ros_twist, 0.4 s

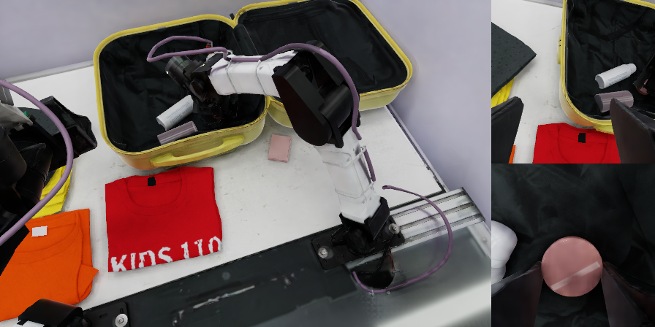R 437 -108 35, 56 -31 -77, -47 -88 1, 56. L 293 202 267, 97 -8 -24, -2 -97 25, 91. Camera -117 -8 719, 47 -15 -87, -31 -95 -1

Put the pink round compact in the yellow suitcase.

right_twist: {linear: {x: 0.000, y: 0.001, z: 0.002}, angular: {x: 0.00, y: 0.00, z: 0.00}}
right_gripper: {position: 0.040}
left_twist: {linear: {x: 0.000, y: 0.000, z: 0.000}, angular: {x: 0.00, y: 0.00, z: 0.00}}
left_gripper: {position: 0.087}
